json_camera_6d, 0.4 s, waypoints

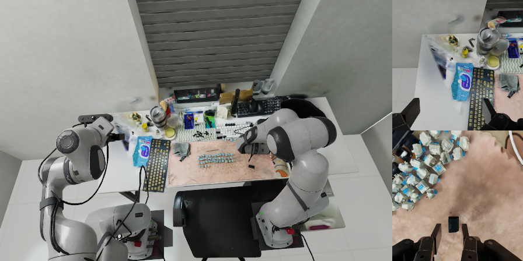R 349 129 1384, 2 47 88, 69 63 -35, 32. L -385 31 971, -2 -1 100, 100 -6 2, 88. Camera 1320, -2 -47 -88
{"right": {"position": [0.349, 0.129, 1.384], "rotation": [0.721, -0.617, 0.316, 0.693, 0.628, -0.355], "gripper": 0.032}, "left": {"position": [-0.385, 0.031, 0.971], "rotation": [-0.062, -0.998, -0.011, 0.998, -0.062, 0.023], "gripper": 0.088}}

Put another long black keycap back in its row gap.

{"right": {"position": [0.350, 0.137, 1.397], "rotation": [0.721, -0.617, 0.316, 0.693, 0.627, -0.357], "gripper": 0.032}, "left": {"position": [-0.385, 0.031, 0.971], "rotation": [-0.062, -0.998, -0.011, 0.998, -0.062, 0.023], "gripper": 0.088}}
